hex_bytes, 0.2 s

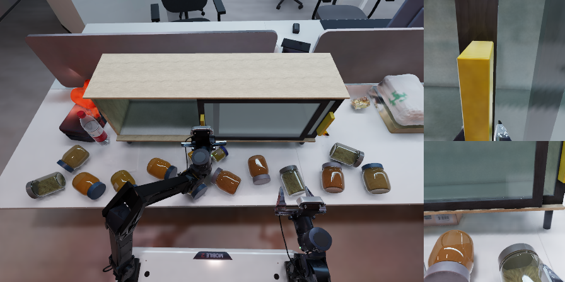R 284 728 237, -3 6 100, 100 6 3, 88. L -43 674 477, -3 -1 100, 100 -2 3, 19. Camera 891, -1 85 52, 100 1 0

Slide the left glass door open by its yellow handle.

80080080080080080001480080880180B8007F3C85
